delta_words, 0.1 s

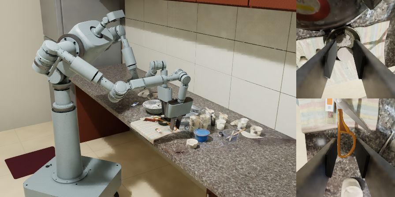R 149 777 1663, -14 97 21, 84 1 54, 31. L 107 778 1846, 4 99 -15, 31 -16 -94, 29. Camera 845, 0 34 94, 100 0 0

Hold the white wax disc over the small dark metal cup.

R right 5 up 3 near 11 ccw 1 close 10 L right 2 down 15 near 2 tipaway 8 ccw 1 tipleft 2 close 7
